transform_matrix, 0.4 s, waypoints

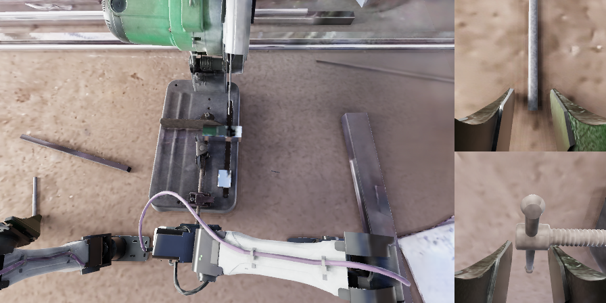R 24 26 67, 1 24 -97, 100 -3 0, 36. L 81 587 19, 84 23 -49, 27 -96 1, 37. Camera 56 -31 738, 33 1 -94, 1 -100 -1
right matrix: 0.028 1.000 0.008 0.024 0.971 -0.029 0.239 0.026 0.239 0.001 -0.971 0.067; gripper: 0.036
left matrix: 0.469 0.267 0.842 0.081 0.138 -0.964 0.229 0.587 0.872 0.009 -0.489 0.019; gripper: 0.037

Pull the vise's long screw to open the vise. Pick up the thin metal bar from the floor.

right matrix: 0.038 0.999 0.009 0.024 0.972 -0.039 0.230 0.026 0.230 0.000 -0.973 0.067; gripper: 0.000
left matrix: 0.470 0.267 0.842 0.081 0.137 -0.964 0.229 0.587 0.872 0.008 -0.489 0.019; gripper: 0.000
